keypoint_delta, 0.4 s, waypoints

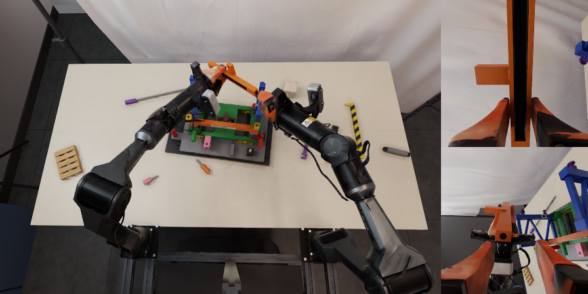R 95 611 336, -59 38 71, 33 92 -22, 48. L -13 653 456, 74 -1 68, 23 94 -24, 20. Camera 980, -3 94 33, 100 3 0

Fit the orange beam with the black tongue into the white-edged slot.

R484501519501487503492498497 L500500498498478502507515492
